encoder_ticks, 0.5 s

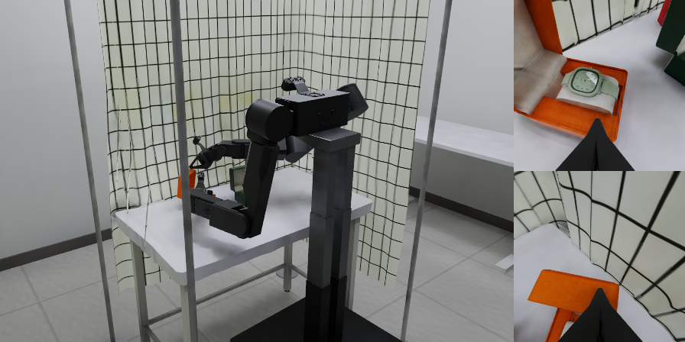R joints -49 -1 67 -69 -43 -16 35, 550 166 167, 62 58 -53, 69 -72 1, 0. L joints 5 -11 12 84 10 -55 -30, 437 189 51, 65 -58 -49, -67 -74 -2, 0. Camera -1073 1159 834, 72 -61 -34, -64 -76 0
1493,2041,2810,1263,1564,1869,2441,0,2104,1927,2187,3006,2156,1422,1703,0

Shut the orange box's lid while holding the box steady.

1498,2033,2814,1302,1560,1888,2412,0,2107,1933,2178,2978,2138,1424,1723,0
